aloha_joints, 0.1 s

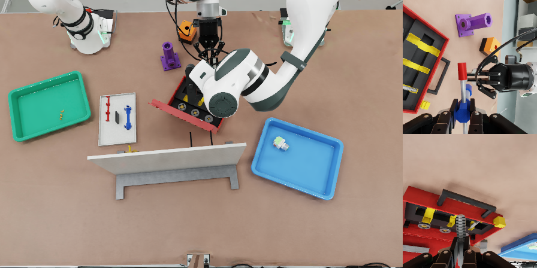R joints 80 23 4 -117 -62 127 -53, 206 59 123, 70 4 -72, -6 100 -1, 13. L joints -25 34 -21 -83 -21 82 44, 331 68 245, -72 -3 -69, -69 -4 72, 21. Camera 850 35 1043, -33 -1 -94, 0 100 -1
[-0.428, 0.591, -0.371, -1.447, -0.360, 1.432, 0.776, 0.23, 1.392, 0.408, 0.069, -2.040, -1.090, 2.220, -0.934, 0.14]

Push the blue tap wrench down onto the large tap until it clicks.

[-0.428, 0.582, -0.367, -1.433, -0.354, 1.431, 0.768, 0.00, 1.407, 0.411, 0.073, -2.042, -1.096, 2.208, -0.914, 0.00]
